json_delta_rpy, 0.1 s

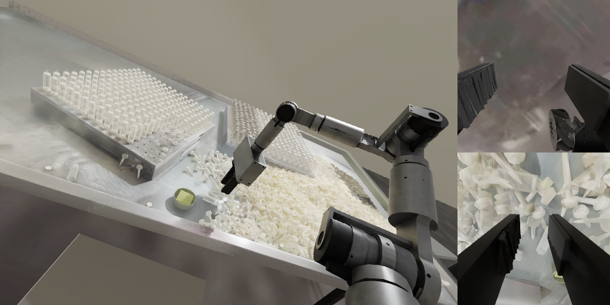R 615 -514 48, 9 12 -99, -79 61 0, 30. L 447 445 -427, 31 0 -95, -3 -100 -1, 72. Base. Head -46 41. Camera 322 -22 478, 50 -71 -49, -59 -70 41

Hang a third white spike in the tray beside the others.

{"right": {"position": {"x": 0.4, "y": -1.8, "z": -3.6}, "rotation": {"roll": 0.0, "pitch": -0.1, "yaw": -0.8}, "grip": 0.40}}
